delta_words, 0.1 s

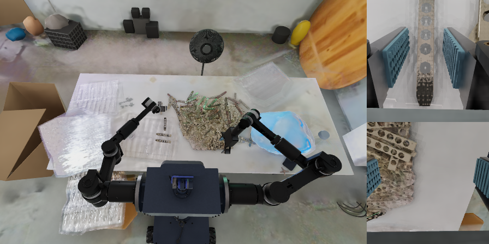R 276 1229 475, -18 98 -1, 6 0 -100, 83. L -166 1355 863, 0 82 57, 100 -1 1, 32. Camera 1381, 1 88 47, 100 -1 0

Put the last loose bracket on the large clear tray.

R open 1 L right 1 down 5 close 6
